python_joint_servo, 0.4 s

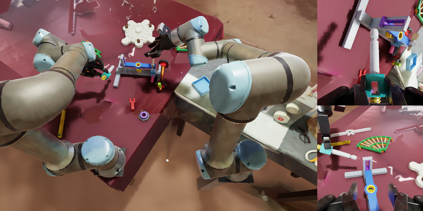R joints 101 -77 112 -151 -46 125, 516 127 231, 18 75 -64, 97 -23 0, 56. L joints 103 -89 119 -110 -130 180, 405 351 178, 1 -66 -75, 29 -72 63, 33. Camera -198 44 975, 47 3 -88, 3 -100 -1
right.servo_j([1.766, -1.348, 1.959, -2.643, -0.798, 2.187])
right.gripper.move(0.056)
left.servo_j([1.794, -1.547, 2.081, -1.928, -2.270, 3.147])
left.gripper.move(0.033)

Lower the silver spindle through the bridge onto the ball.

left.servo_j([1.738, -1.572, 2.022, -1.730, -2.404, 2.790])
left.gripper.move(0.000)
